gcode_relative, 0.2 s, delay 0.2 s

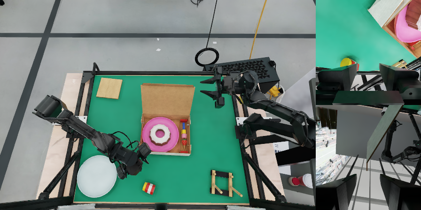R 135 -186 271, 4 100 0, -99 4 -16, 39. L -196 86 91, -26 -57 -78, 64 -71 31, 46. Camera -284 9 1012, 40 1 -91, 1 -100 -1

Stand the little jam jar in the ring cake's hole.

T1 G91 G1 X0.0 Y0.0 Z0.0 A0.0 B0.0 C0.0 S39.7
T2 G91 G1 X-5.3 Y2.8 Z-2.4 A-0.7 B2.3 C1.7 S49.4
